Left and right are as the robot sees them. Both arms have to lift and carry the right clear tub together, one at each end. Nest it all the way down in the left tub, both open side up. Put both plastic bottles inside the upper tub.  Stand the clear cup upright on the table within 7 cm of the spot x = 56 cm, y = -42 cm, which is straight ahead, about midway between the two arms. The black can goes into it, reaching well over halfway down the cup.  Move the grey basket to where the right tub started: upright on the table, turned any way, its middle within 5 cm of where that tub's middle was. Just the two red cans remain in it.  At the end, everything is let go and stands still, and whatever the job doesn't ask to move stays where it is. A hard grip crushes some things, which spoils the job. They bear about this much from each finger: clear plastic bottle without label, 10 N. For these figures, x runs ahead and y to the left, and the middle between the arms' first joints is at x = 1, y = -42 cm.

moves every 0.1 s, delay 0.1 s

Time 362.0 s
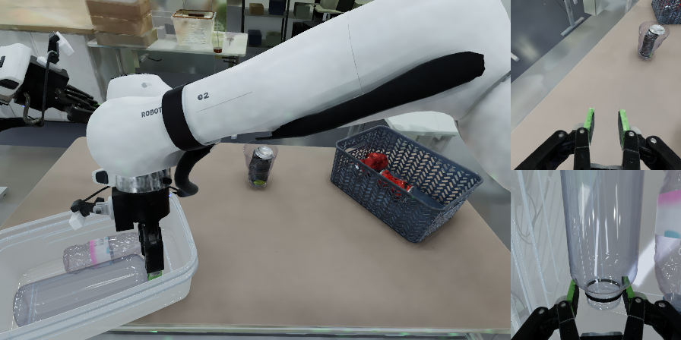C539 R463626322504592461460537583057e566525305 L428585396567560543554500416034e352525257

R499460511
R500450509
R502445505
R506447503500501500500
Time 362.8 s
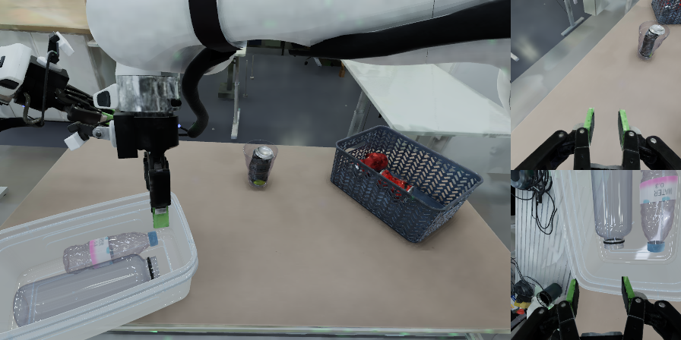C539 R471594331503592462466537587057e574517302 L428585396567560543554500416034e352525257

R530500515502507499500
R529501515502507499500
R529500515502507500500
R529501515502507500500
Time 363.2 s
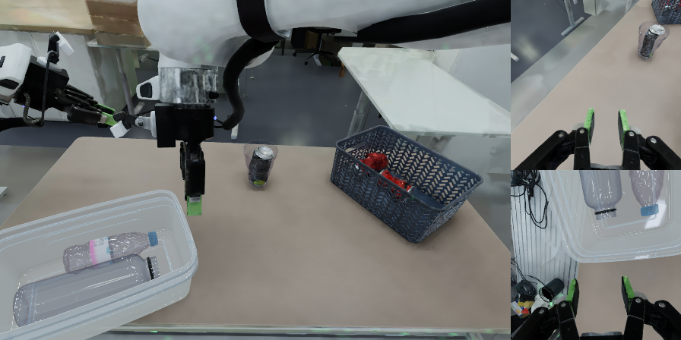C539 R484594337501594465476535591057e583511298 L428585396567560543554500416034e352525257

R530501515502507499500
R529501516502507499500
R528501516502507499500
R529500515502507499500
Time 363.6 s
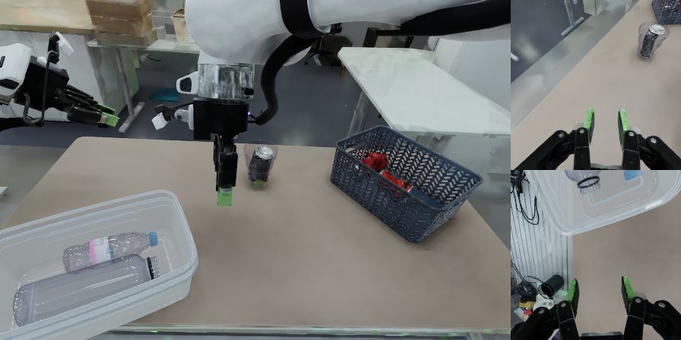C539 R499594345499595468488532594057e591507294 L428585396567560543554500416034e352525257

R529500515502507499500
R529501516502507500500
R530502516502507499500
R530501516502507499500
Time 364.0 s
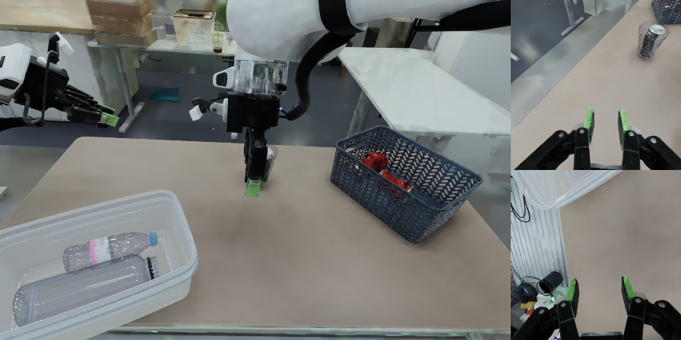C539 R510594351497595470497530595057e596504290 L428585396567560543554500416034e352525257

R529500516503507499500
R529501516503507499500
R530501515502507499487
R529501516502507499487
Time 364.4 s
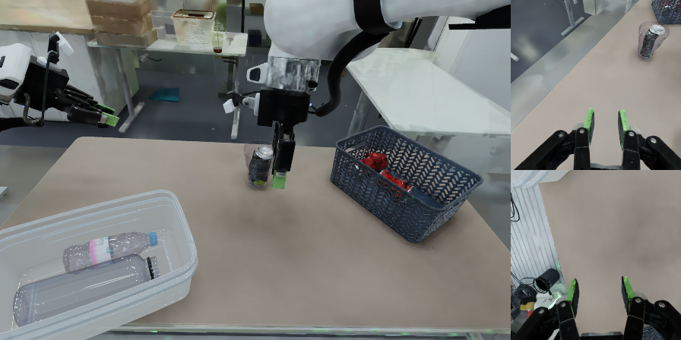C539 R523594357496596473508528596053e601502287 L428585396567560543554500416034e352525257

R530501517503507499491
R529501516503507498500
R529501516502507498500
R529500517502507499500
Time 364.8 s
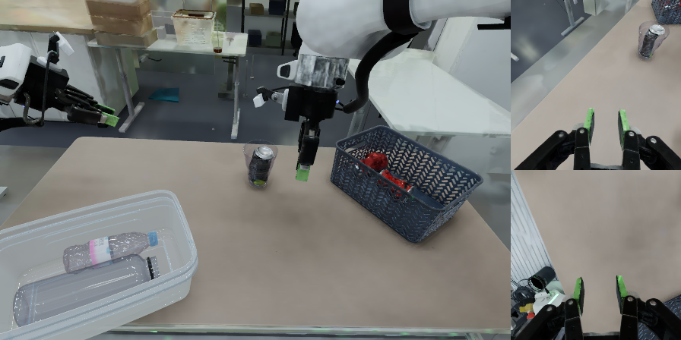C539 R537594365495597476520524595043e605501284 L428585396567560543554500416034e352525257

R530501517503507499500
R530501516503506498500
R529501515502506498500
R529501517502507499500
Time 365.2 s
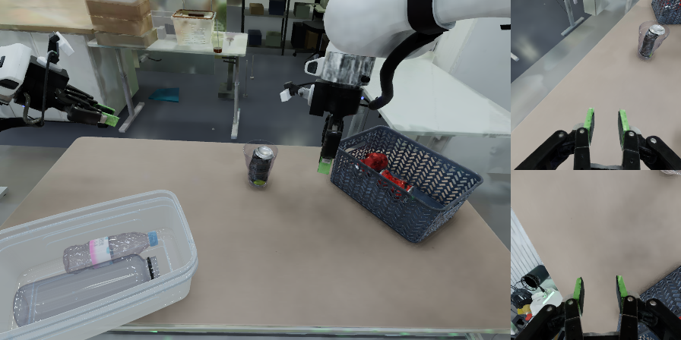C539 R548594371495598479528521594043e608501282 L428585396567560543554500416034e352525257

R530500517502507499500
R530500516503507498500
R529500516503507498500
R529501516503507499500
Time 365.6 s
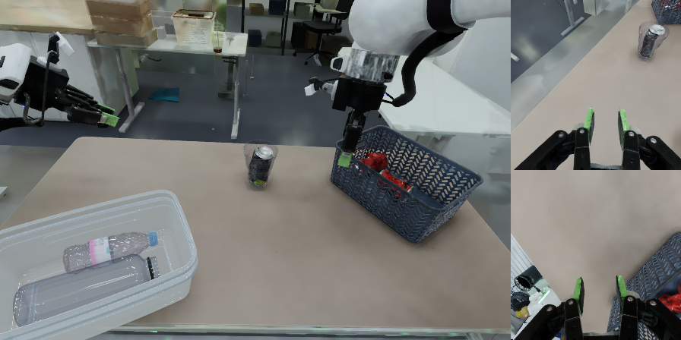C539 R561593378495598483539518590043e610501282 L428585396567560543554500416034e352525257

R530501516502507499500
R530501517502507498500
R529500517502507498500
R529500518502506498500
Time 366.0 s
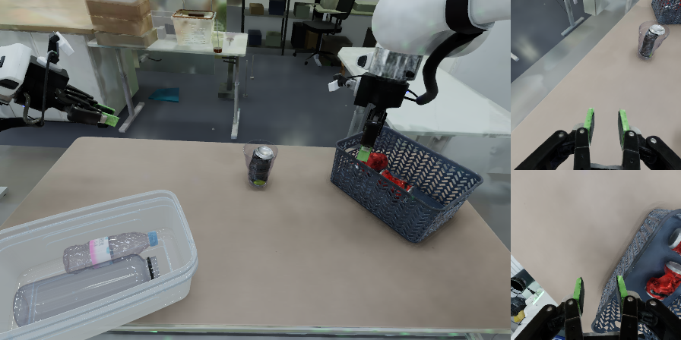C539 R574593384494599486549515586043e612501282 L428585396567560543554500416034e352525257

R529500518502506498500
R529501518502507498500
R529501518502507499500
R529501518502507499500
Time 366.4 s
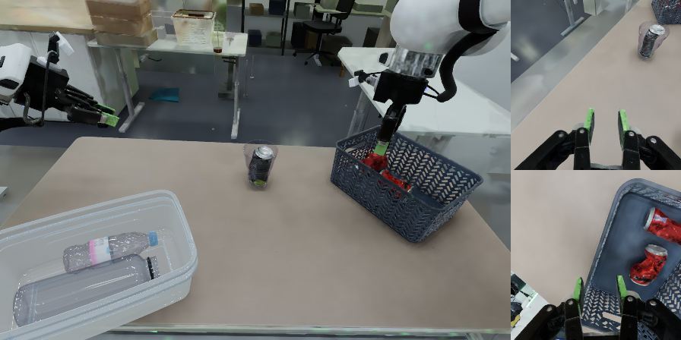C539 R587593391495599489557512581043e613501283 L428585396567560543554500416034e352525257

R529500518502507498500
R529500518502506498500
R529500518503506498500
R530501518502507498500
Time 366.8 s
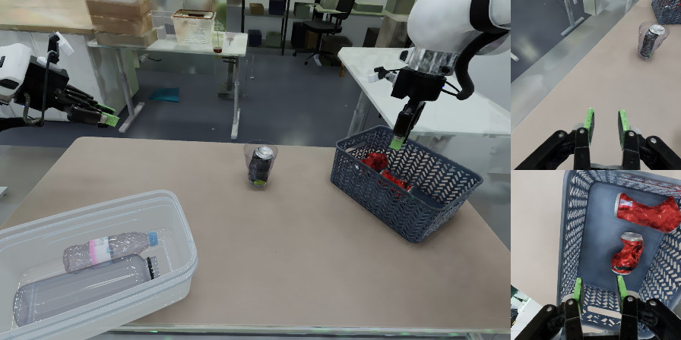C539 R600593398496600493566508575043e614501286 L428585396567560543554500416034e352525257

R529501517502507498500
R528500518502507499500
R529500518502507499500
R530500518502507498500
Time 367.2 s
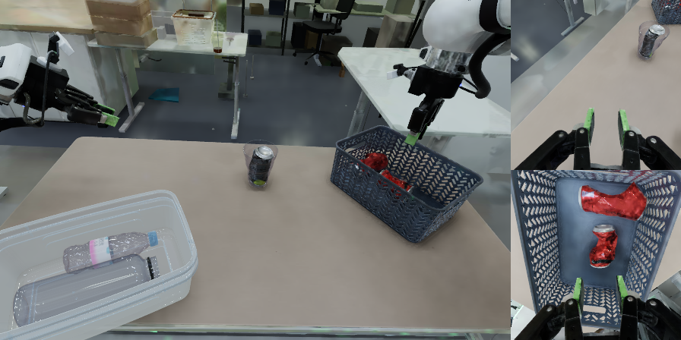C539 R613593404497600496573505568043e614502290 L428585396567560543554500416034e352525257

R526500518502506498500
R522500514502505499500
R517500511501504499500
R509500507
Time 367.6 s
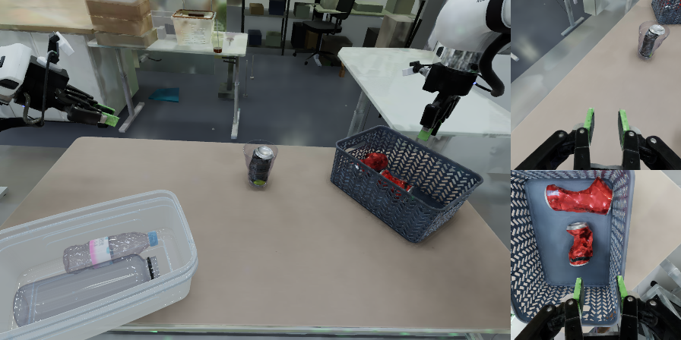C539 R623593410499600498579502562043e615503293 L428585396567560543554500416034e352525257

R506501506500502499500
R508500505500502500500
R511500506501502500500
R508500506501502500500
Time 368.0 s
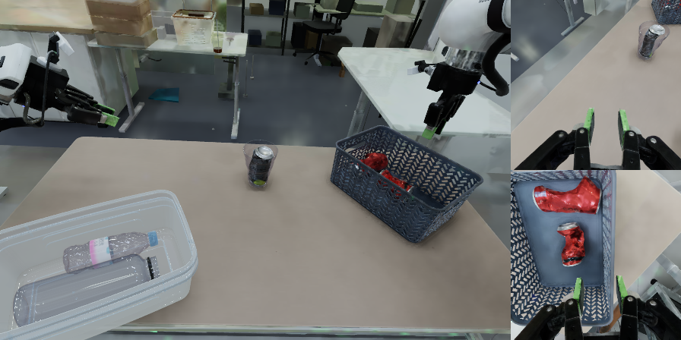C539 R627593412499600499581501559043e615503295 L428585396567560543554500416034e352525257

R505501505
R505500505500502499500
R507500505
R506500504500501499500
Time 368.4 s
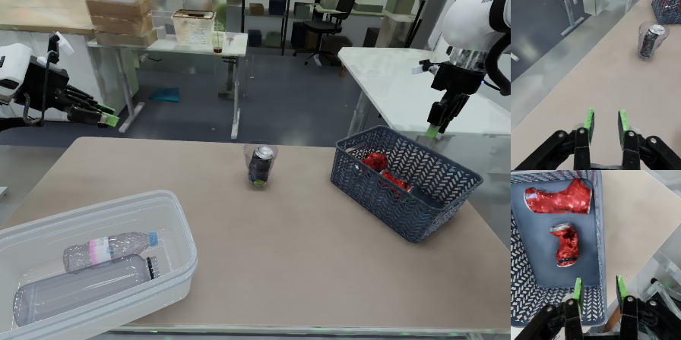C539 R629593413500600500582500558043e615504296 L428585396567560543554500416034e352525257

R504500502
R502500501
hold
hold
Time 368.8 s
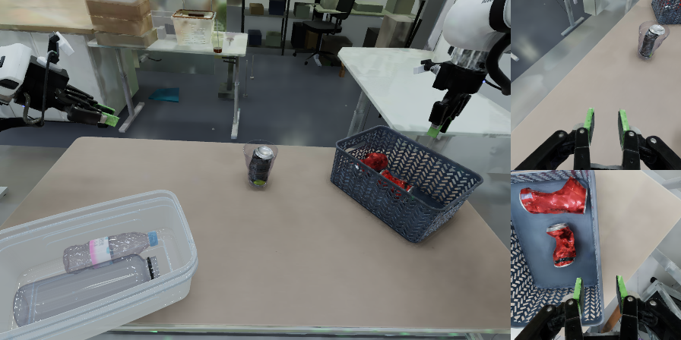C539 R630593414500600500582500557043e615504297 L428585396567560543554500416034e352525257

R499509501
R499517501
R499525501
R499524501
R499513500
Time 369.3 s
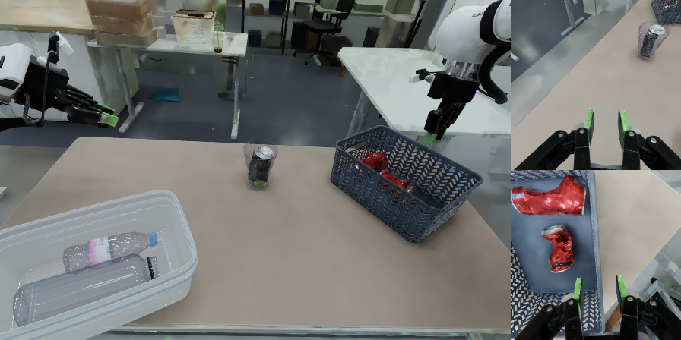C539 R630602414501600499582500557043e615505299 L428585396567560543554500416034e352525257

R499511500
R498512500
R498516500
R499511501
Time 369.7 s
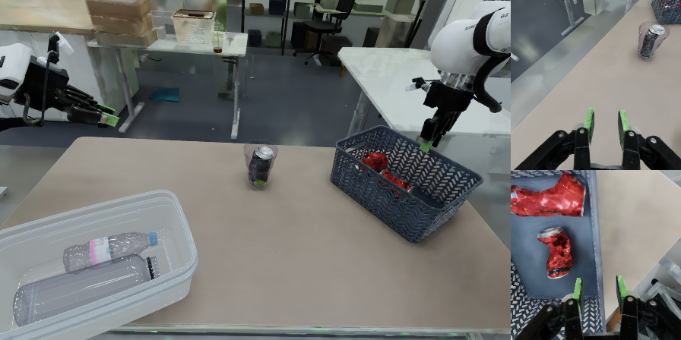C539 R629607414501600499582500557043e615505300 L428585396567560543554500416034e352525257

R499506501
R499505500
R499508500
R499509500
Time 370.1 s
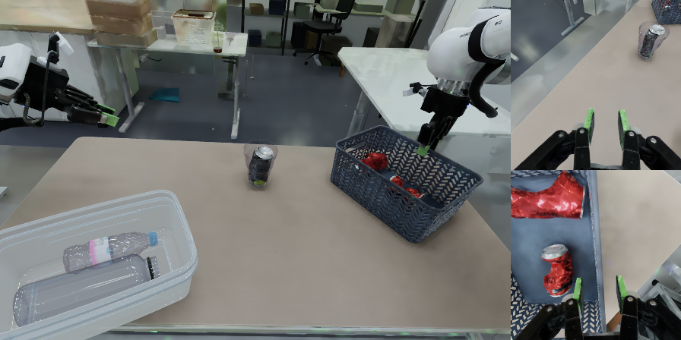C539 R629610414501600499582500557043e615506301 L428585396567560543554500416034e352525257

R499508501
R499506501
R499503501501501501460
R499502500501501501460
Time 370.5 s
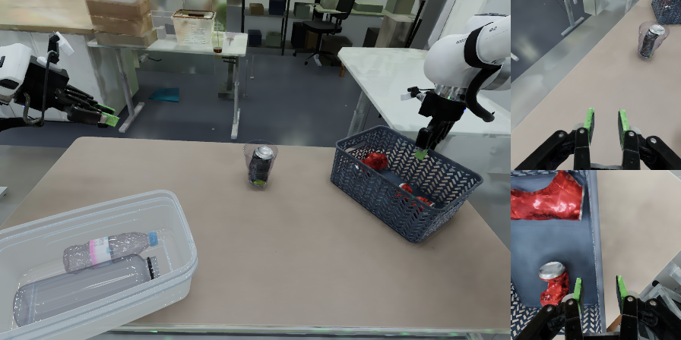C539 R629612414501600499582500557039e615506302 L428585396567560543554500416034e352525257

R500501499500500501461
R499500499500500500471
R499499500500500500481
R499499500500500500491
